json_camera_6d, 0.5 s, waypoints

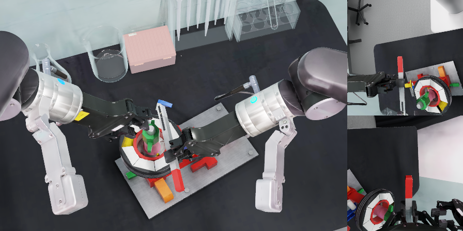R 2 68 836, -79 44 42, -57 -29 -77, 11. L -62 19 812, 61 25 75, -76 43 48, 23. Camera 1089, 0 -44 -90
{"right": {"position": [0.002, 0.068, 0.836], "rotation": [0.217, 0.852, -0.477, -0.569, -0.287, -0.771], "gripper": 0.011}, "left": {"position": [-0.062, 0.019, 0.812], "rotation": [0.198, 0.869, -0.454, -0.765, 0.426, 0.483], "gripper": 0.023}}

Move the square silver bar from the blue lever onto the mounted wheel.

{"right": {"position": [0.002, 0.067, 0.835], "rotation": [0.217, 0.852, -0.477, -0.569, -0.287, -0.771], "gripper": 0.000}, "left": {"position": [-0.031, 0.031, 0.822], "rotation": [0.200, 0.856, -0.477, -0.797, 0.425, 0.429], "gripper": 0.022}}
